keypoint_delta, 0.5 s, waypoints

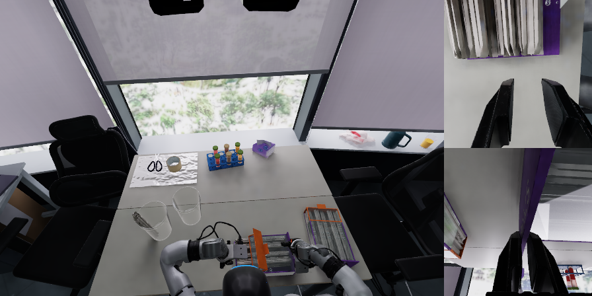R 272 938 316, -2 89 46, -100 0 -5, 5. L 10 932 256, 30 95 4, -2 4 -100, 24. Camera 1020, -2 72 69, 100 3 0

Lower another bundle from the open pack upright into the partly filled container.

R499499501497502498506502498 L512511497516494490513497499
